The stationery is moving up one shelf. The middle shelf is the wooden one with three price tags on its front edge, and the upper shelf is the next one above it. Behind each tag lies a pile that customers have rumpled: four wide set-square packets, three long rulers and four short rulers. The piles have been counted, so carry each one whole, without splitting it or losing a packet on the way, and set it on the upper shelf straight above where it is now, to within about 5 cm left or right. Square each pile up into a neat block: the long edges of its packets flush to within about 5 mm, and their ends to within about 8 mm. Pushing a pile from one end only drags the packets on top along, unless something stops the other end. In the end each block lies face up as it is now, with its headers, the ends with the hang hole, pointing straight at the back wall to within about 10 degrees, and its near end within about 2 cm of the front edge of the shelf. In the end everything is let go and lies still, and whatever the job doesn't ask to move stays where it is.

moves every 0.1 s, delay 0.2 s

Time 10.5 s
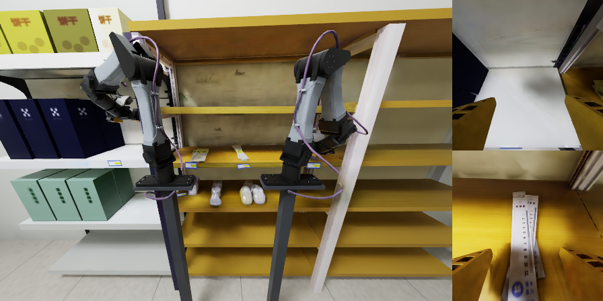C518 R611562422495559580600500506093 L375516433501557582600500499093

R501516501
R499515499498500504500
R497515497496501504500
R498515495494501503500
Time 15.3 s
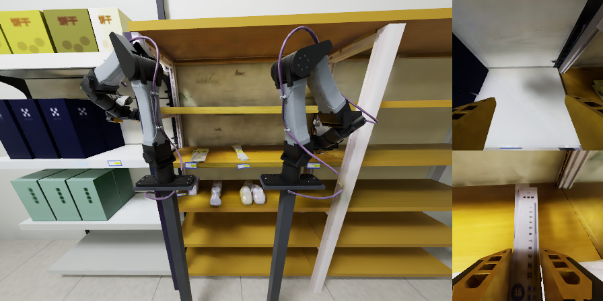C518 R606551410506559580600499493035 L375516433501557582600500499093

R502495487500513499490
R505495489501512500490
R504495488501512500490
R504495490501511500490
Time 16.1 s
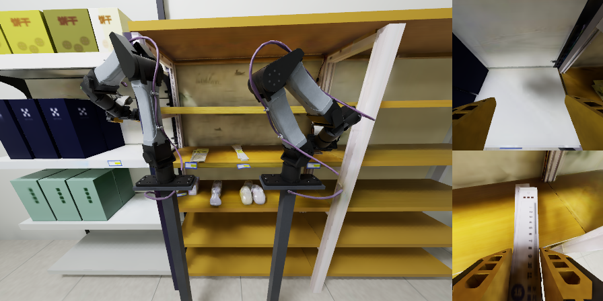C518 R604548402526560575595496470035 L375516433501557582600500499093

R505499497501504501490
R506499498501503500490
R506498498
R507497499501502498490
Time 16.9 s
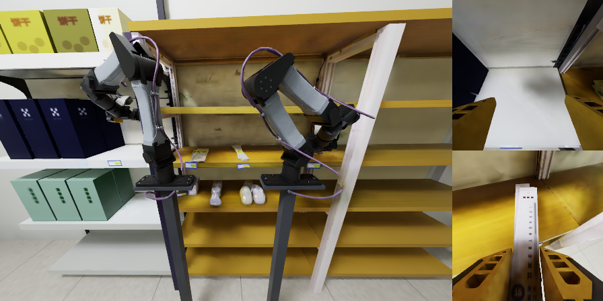C518 R603548401528561574594498466035 L375516433501557582600500499093

R506496500502501498490
R506496500502501498490
R506496500502501498490
R506490495503506497490
R505484489503510497490
R503475480503516497490
R500472474503521499490
R496468467502524502490
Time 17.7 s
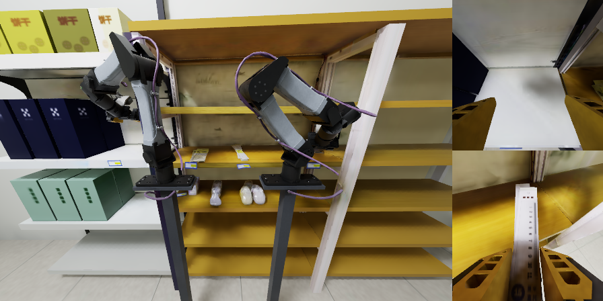C518 R605545398536558573591496458035 L375516433501557582600500499093

R494462464502525503490
R493456463502525504490
R490457463502523504490
R488460469502520504490
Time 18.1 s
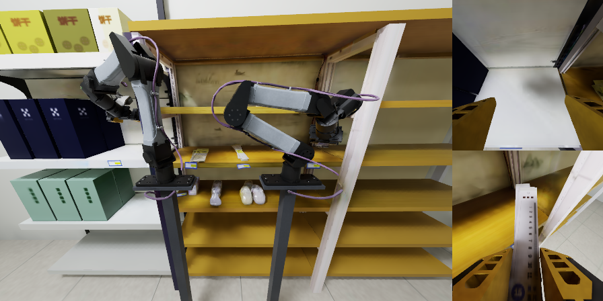C518 R604532385559556558572496431035 L375516433501557582600500499093

R487460476503516503490
R488456485503510500490
R491452489503508498490
R495450494503505497490
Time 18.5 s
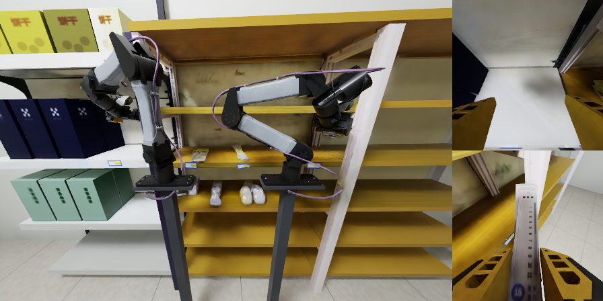C518 R602521375569558544554500416035 L375516433501557582600500499093

R497448499503502497490
R497447506502498496490
R498446511502496496490
R496451521502491497490
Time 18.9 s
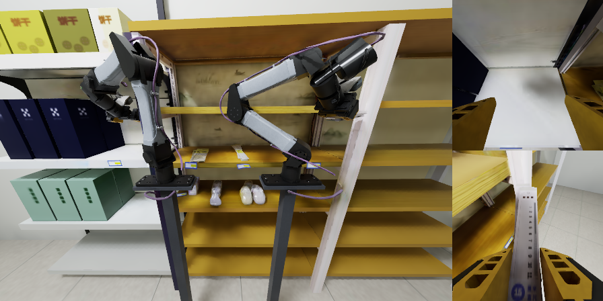C518 R601506372573556538546501411035 L375516433501557582600500499093

R494456528502488498490
R491467532502485500490
R490475531501486501490
R489482531500485500490
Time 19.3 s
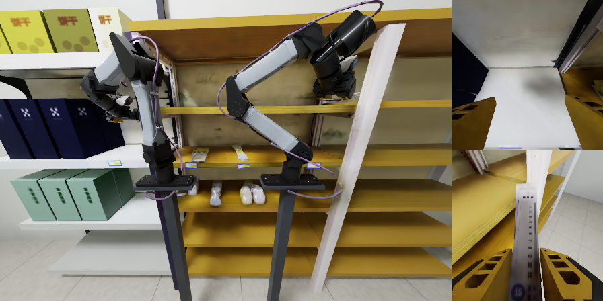C518 R598493381567553551560500420035 L375516433501557582600500499093

R490484532500485498490
R500484519501493495490
R502480520502494492490
R501479524503492491490
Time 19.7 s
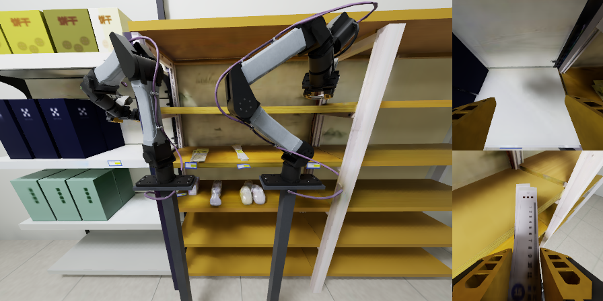C518 R589492393548558566579505439035 L375516433501557582600500499093

R501479522504491491490
R500479524505492491490
R500479528506491491490
R499480528506490492490
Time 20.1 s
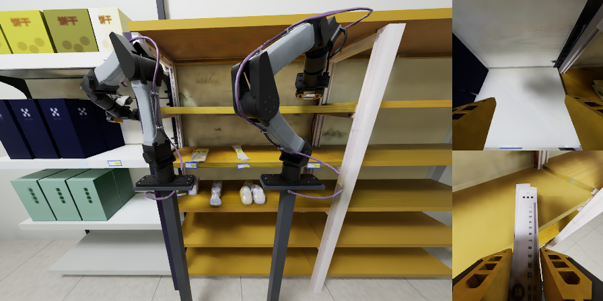C518 R585491398541557571585504448035 L375516433501557582600500499093

R498481531506491493490
R497482534506491493490
R494483535507489493490
R493484536507491494490
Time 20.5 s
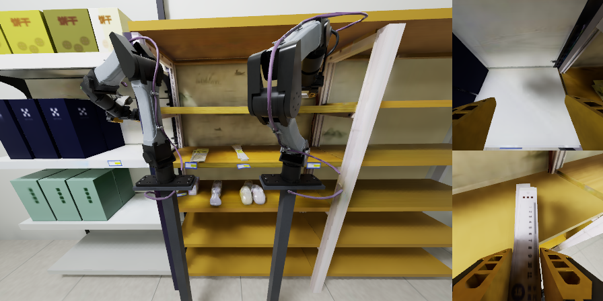C518 R579490406527556578594503466035 L375516433501557582600500499093

R492486538507492495490
R486487543506490495490
R486488545505491496490
R486488545505493496490
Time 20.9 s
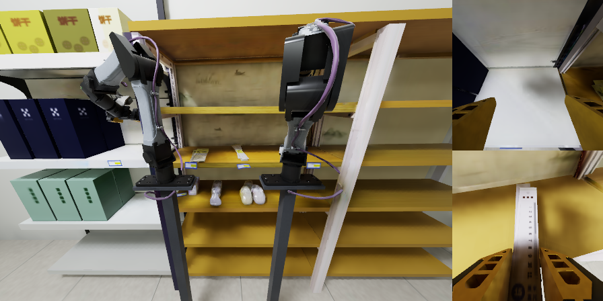C518 R571490415513557581598502483035 L375516433501557582600500499093

R485486546505494497490
R492481535508497497490
R492477536508498497490
R489473540508498497490
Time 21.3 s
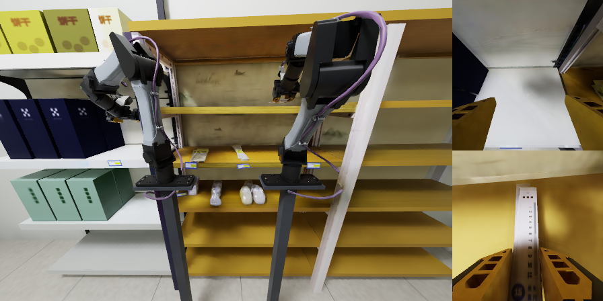C518 R564496426502563577600502495035 L375516433501557582600500499093

R483472544507496497490
R489481540509498497490
R497494532509501498490
R502500523510502498490
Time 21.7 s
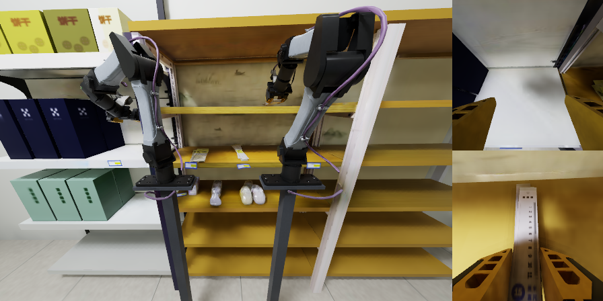C518 R559496437498567575600502501035 L375516433501557582600500499093

R503506520509502498490
R502503515507502498490
R502506511505502498490
R502510509503502498490
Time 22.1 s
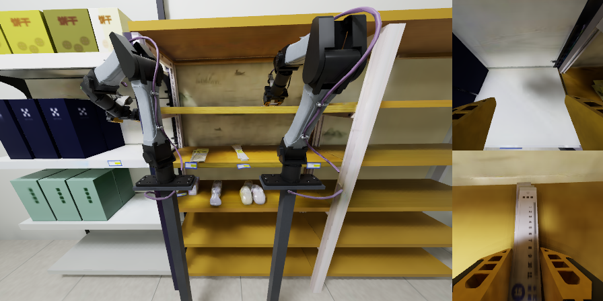C518 R559498441498562579600502501035 L375516433501557582600500499093

R502514509502502498490
R502515507
R501515506
R501516503496501499490
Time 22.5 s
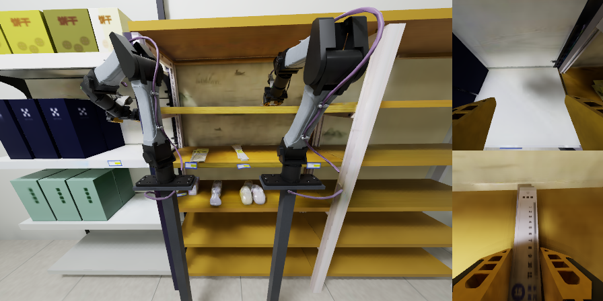C518 R559498443499557582600501500035 L375516433501557582600500499093

R501509502496501499490
R501503502495501499490
R501503502495501499490
R501502501496501499490
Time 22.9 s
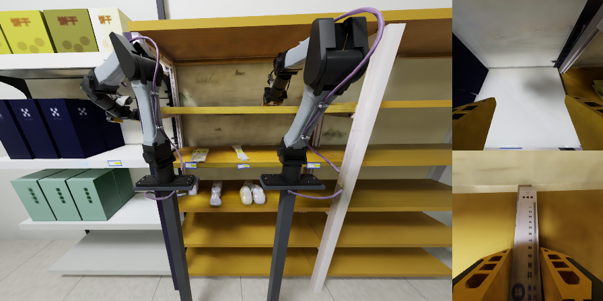C518 R559498443499557582600501500035 L375516433501557582600500499093

R501503501497501499490
R501503500497501499490
R501503500497501499490
R501503500497501499490
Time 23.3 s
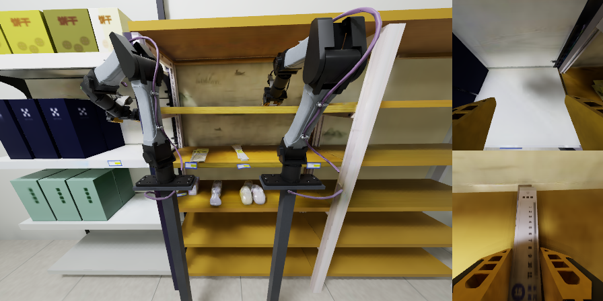C518 R559498443499558581600501500035 L375516433501557582600500499093

R501503500497501499490
R501503500497501499490
R501503500
R501503500
R501503500
R501502500
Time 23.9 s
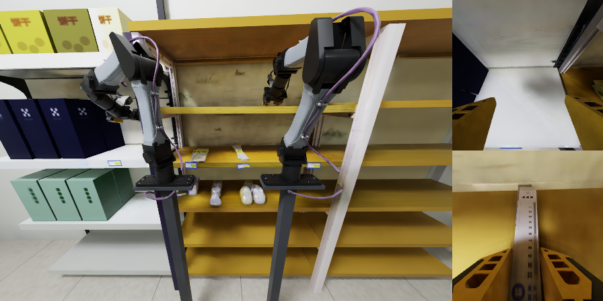C518 R559498443500560580600501500035 L375516433501557582600500499093

R501502500
R500500500499501499532
R500497499500501499532
R500497486502501499526
R502497473505501499500
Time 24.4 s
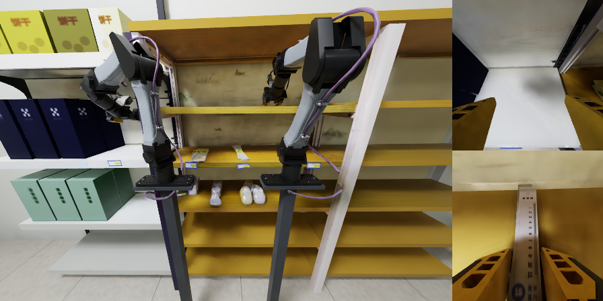C518 R559498443500561580600500500064 L375516433501557582600500499093

R502497460507501499500
R501497458508501500500
R501498465507500499500
R501498477506500500500
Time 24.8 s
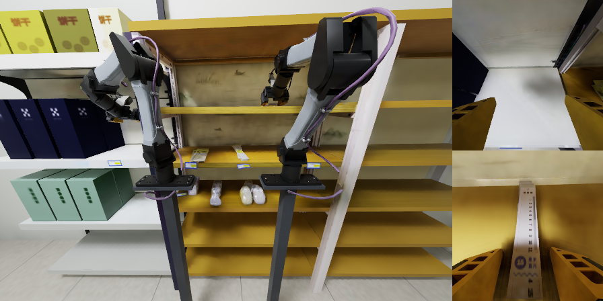C518 R559498432500558582600500499065 L375516433501557582600500499093

R501500484506500500500
R500503487506500499500
R500504489505500499500
R501506491504500499500
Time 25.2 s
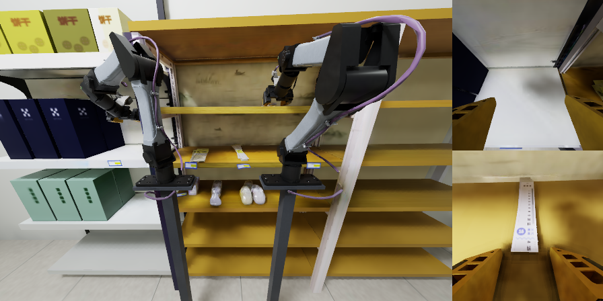C518 R559498425501554584600500499065 L375516433501557582600500499093

R501505493503500500500
R501506494
R500503495
R500499497
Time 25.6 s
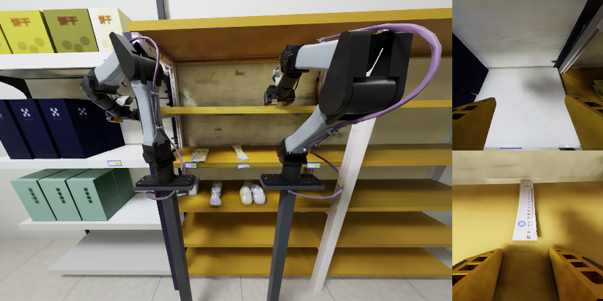C518 R559498422501551586600500499065 L375516433501557582600500499093

R501500498
R501500498
R500500498
R500500498
R501500498
R501500498
R501500498
R500500498
R500500498
R500500498
R500500498
R500500498
R500500498
R500500498501500499460
R500501498501499499460
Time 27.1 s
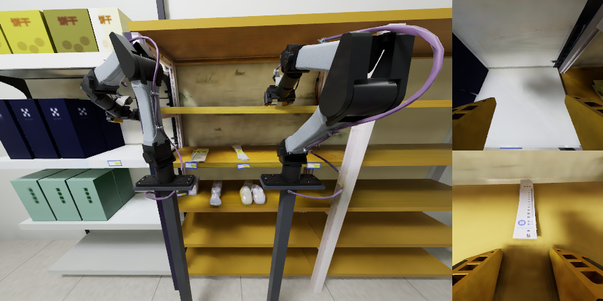C518 R559498422501551586600500499055 L375516433501557582600500499093

R501501498501500499460
R500501498501500499474
R500501506501500500487
R501501514
